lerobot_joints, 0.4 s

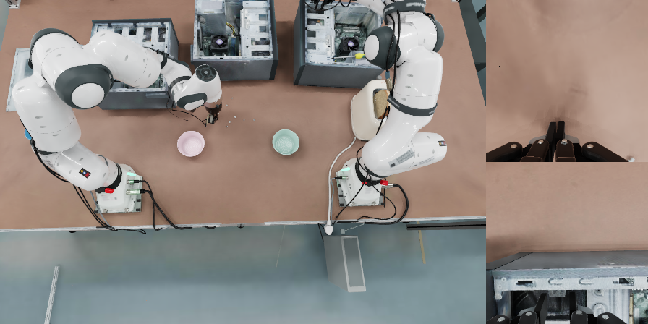R joints 6 47 5 -66 -3 116 17, 765 -388 161, 6 1 -100, -8 -100 -2, 26. L joints -37 23 -18 -134 16 156 -143, 287 102 13, 0 0 -100, 97 -25 0, 5. Camera -237 2 1144, 26 -2 -97, -3 -100 1
{"right_j1.pos": 6.3, "right_j2.pos": 47.0, "right_j3.pos": 5.5, "right_j4.pos": -65.8, "right_j5.pos": -3.5, "right_j6.pos": 116.1, "right_j7.pos": 16.9, "right_grip.pos": 29, "left_j1.pos": -36.7, "left_j2.pos": 23.4, "left_j3.pos": -18.2, "left_j4.pos": -134.1, "left_j5.pos": 16.3, "left_j6.pos": 155.5, "left_j7.pos": -142.8, "left_grip.pos": 6}

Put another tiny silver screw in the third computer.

{"right_j1.pos": 6.4, "right_j2.pos": 45.1, "right_j3.pos": 5.7, "right_j4.pos": -65.2, "right_j5.pos": -3.5, "right_j6.pos": 113.5, "right_j7.pos": 17.1, "right_grip.pos": 29, "left_j1.pos": -35.1, "left_j2.pos": 21.2, "left_j3.pos": -19.7, "left_j4.pos": -134.7, "left_j5.pos": 14.9, "left_j6.pos": 154.0, "left_j7.pos": -141.3, "left_grip.pos": 0}
